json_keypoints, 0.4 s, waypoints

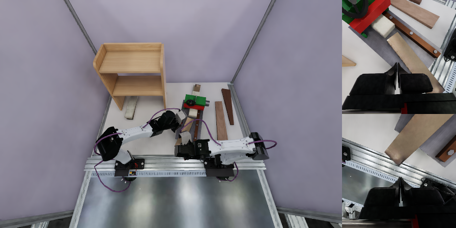R 39 -70 121, 40 24 -89, 36 -93 -9, 0. L 233 -48 134, 40 -74 -53, -88 -47 -1, 0. Camera -180 11 964, 52 1 -85, -1 -100 -1
{"right": {"points": [-9.0, -99.3, 226.9, 35.3, -61.2, 121.6, 42.4, -79.8, 119.7]}, "left": {"points": [184.1, 40.9, 198.5, 223.9, -52.9, 134.2, 241.5, -43.4, 134.5]}}

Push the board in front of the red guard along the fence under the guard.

{"right": {"points": [-9.0, -101.5, 224.3, 36.2, -64.8, 118.9, 43.2, -83.4, 117.3]}, "left": {"points": [184.1, 41.8, 190.2, 222.3, -50.6, 123.1, 240.0, -41.4, 123.4]}}
